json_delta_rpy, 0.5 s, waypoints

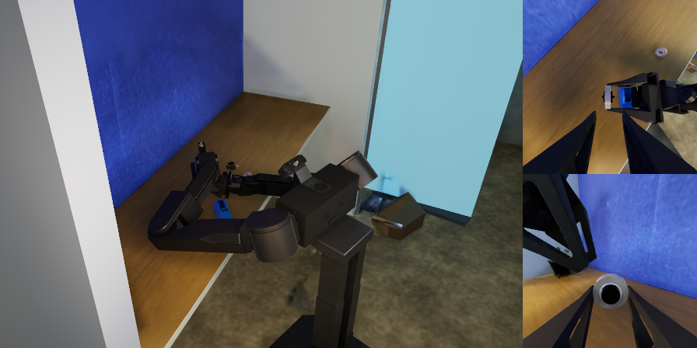R 663 -31 156, 53 82 24, 84 -54 0, 47. L 638 -8 208, 48 -31 -82, -55 -83 -1, 39. Base. Camera -513 926 1230, 56 -61 -56, -74 -68 0

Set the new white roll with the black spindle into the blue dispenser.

{"right": {"position": {"x": -0.1, "y": 0.3, "z": 0.0}, "grip": 0.03}, "left": {"position": {"x": 10.9, "y": -0.1, "z": -7.6}, "rotation": {"roll": -0.6, "pitch": -0.4, "yaw": 0.4}, "grip": 0.40}}
